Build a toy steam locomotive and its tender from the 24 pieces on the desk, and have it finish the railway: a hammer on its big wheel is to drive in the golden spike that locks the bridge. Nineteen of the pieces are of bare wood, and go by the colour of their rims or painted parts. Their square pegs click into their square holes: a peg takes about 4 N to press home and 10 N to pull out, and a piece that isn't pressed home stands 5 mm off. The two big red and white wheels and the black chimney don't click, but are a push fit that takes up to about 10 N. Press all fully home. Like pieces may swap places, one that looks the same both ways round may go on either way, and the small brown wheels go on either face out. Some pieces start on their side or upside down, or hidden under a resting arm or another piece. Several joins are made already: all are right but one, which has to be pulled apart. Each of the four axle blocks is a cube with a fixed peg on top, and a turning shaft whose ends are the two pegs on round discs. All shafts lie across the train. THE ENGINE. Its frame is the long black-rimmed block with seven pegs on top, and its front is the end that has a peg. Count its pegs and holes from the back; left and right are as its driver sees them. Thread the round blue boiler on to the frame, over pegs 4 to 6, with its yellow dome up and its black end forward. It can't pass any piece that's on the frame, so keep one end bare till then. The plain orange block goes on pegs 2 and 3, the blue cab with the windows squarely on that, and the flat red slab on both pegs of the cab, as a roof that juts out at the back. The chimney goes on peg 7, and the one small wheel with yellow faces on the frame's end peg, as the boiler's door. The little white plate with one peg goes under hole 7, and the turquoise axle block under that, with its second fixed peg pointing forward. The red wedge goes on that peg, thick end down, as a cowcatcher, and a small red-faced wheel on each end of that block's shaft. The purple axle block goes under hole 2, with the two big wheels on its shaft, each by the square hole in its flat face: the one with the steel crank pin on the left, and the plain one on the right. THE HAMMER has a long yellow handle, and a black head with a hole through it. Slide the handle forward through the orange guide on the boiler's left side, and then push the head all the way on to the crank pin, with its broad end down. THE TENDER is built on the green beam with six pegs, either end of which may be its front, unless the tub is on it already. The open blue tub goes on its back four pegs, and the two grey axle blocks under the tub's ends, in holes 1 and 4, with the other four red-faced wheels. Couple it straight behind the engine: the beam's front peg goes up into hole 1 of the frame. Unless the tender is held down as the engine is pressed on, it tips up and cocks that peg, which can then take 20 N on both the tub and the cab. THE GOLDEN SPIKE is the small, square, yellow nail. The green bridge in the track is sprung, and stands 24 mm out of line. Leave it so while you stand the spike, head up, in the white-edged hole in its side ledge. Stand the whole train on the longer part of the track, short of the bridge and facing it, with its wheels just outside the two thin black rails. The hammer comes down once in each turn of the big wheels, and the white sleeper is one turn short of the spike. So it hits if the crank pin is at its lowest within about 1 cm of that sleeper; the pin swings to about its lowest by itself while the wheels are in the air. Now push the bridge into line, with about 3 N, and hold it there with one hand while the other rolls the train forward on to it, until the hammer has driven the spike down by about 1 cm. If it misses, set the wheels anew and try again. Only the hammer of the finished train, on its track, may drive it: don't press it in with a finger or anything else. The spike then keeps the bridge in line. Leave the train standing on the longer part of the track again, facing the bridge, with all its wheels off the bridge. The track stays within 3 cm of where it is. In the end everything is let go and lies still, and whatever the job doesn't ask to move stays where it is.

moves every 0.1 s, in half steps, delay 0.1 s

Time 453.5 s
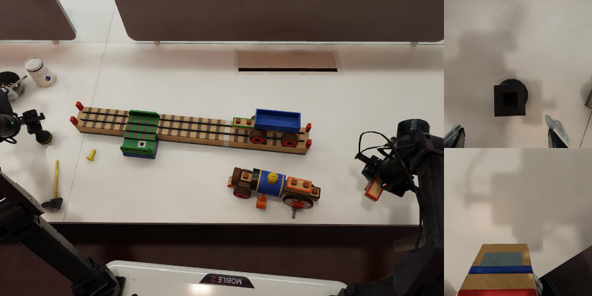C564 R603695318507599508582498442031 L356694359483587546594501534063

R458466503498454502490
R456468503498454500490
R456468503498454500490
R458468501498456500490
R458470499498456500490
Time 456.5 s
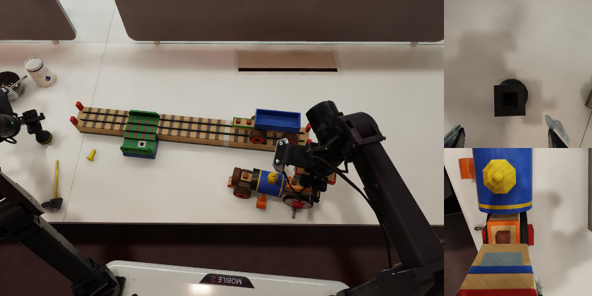C564 R551680315489599503525499597031 L356694359483587546594501534063

R496512496
R494512496
R496512494
R496508494
R496502496
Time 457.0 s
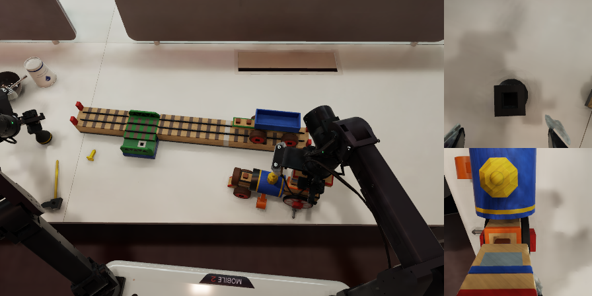C564 R551684315489599503525500597031 L356694359483587546594501534063

R496498496
R496498494
R498496494
R498496494
R498496494
R498498494
R498500496
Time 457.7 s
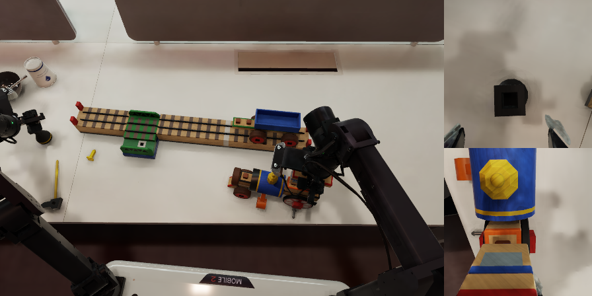C564 R551684315489599504524499597031 L356694359483587546594501534063

hold
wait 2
R500506500500498502490
R498512500
R498510502
R500504504
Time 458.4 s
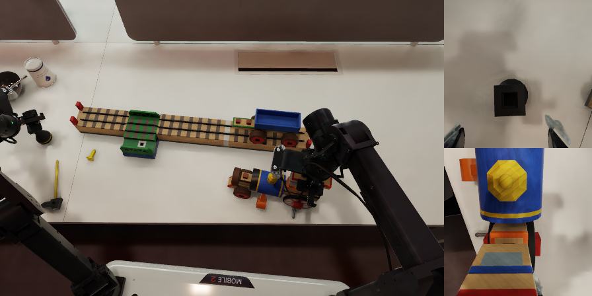C564 R550685314488599502524500597031 L356694359483587546594501534063

hold
hold
hold
hold
R500500504
R500502504
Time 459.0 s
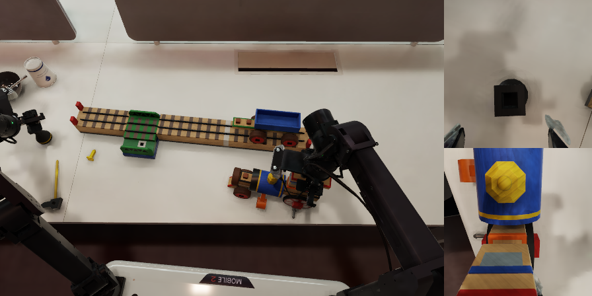C564 R550685315488599503523500597031 L356694359483587546594501534063

R500506502
R500508502
R500510500
R500512500
R500514500
R502520498498500498490
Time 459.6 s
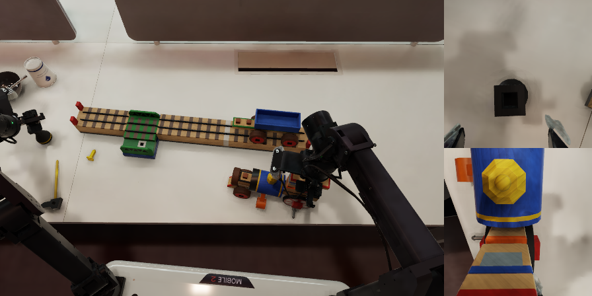C564 R550687315487599503523500597031 L356694359483587546594501534063

R506524494496500496490
R506522496494500496490
R508522493492500495490
R509524489489500493490
R509524489489500493490
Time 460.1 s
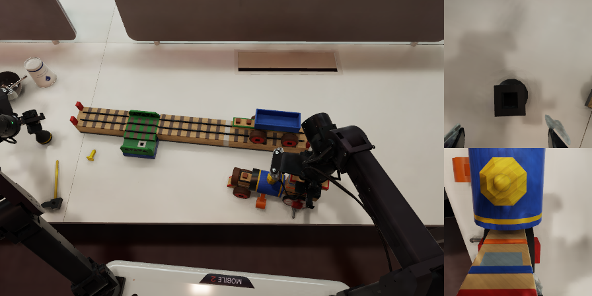C564 R550689315487599504523499597031 L356694359483587546594501534063

R509522489491500493490
R509520491491500493490
R511520491491502493490
R506508496496502496490
R500496502502500500490
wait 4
R502500500500502498516
R502500500500500498516
R502500500500500498513
hold
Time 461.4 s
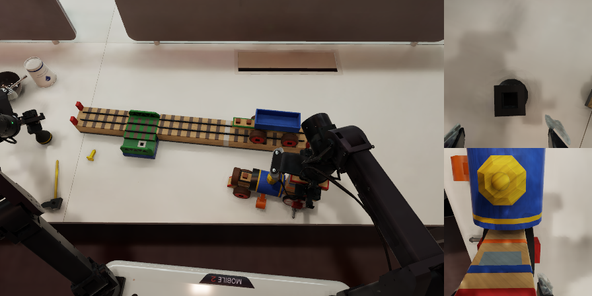C564 R550689315488599504523499597045 L356694359483587546594501534063

hold
hold
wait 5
L497518510502496500485
L493534519502492500485
L495534516500492500491
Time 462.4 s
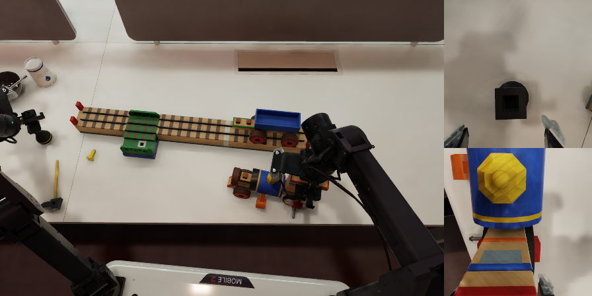C564 R551689315488599504523499597045 L355695360482587547594501535053

L497530514
L495522512
L493522513
L495514508
L497510508
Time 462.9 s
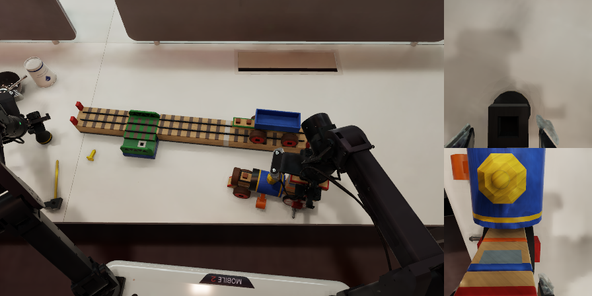C564 R551689315488599504523499597045 L354702363481587545593500537048

L497510508
L497512510
L497512510
L497512510
L498508506
